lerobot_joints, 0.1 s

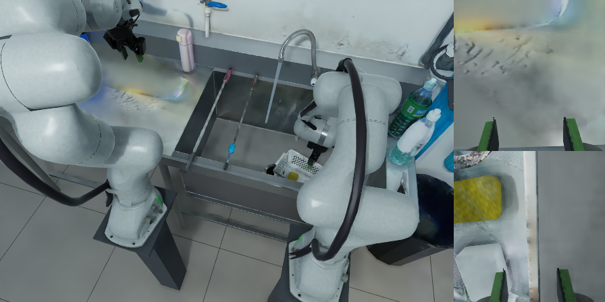R joints 6 66 -3 -103 15 160 -80, 519 -279 96, -15 5 -99, 93 -33 -16, 42. L joints 13 -30 9 -148 1 128 22, 398 459 641, 20 0 -98, 0 -100 0, 54. Camera -363 -107 1313, 56 16 -81, 28 -96 0
{"right_j1.pos": 6.0, "right_j2.pos": 65.8, "right_j3.pos": -2.6, "right_j4.pos": -103.1, "right_j5.pos": 15.4, "right_j6.pos": 159.6, "right_j7.pos": -79.9, "right_grip.pos": 48, "left_j1.pos": 13.3, "left_j2.pos": -30.4, "left_j3.pos": 9.4, "left_j4.pos": -148.2, "left_j5.pos": 0.9, "left_j6.pos": 128.4, "left_j7.pos": 22.2, "left_grip.pos": 61}

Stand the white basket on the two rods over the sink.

{"right_j1.pos": 5.9, "right_j2.pos": 65.9, "right_j3.pos": -2.5, "right_j4.pos": -103.0, "right_j5.pos": 15.5, "right_j6.pos": 159.6, "right_j7.pos": -79.7, "right_grip.pos": 43, "left_j1.pos": 13.3, "left_j2.pos": -30.4, "left_j3.pos": 9.4, "left_j4.pos": -148.2, "left_j5.pos": 0.9, "left_j6.pos": 128.4, "left_j7.pos": 22.2, "left_grip.pos": 62}
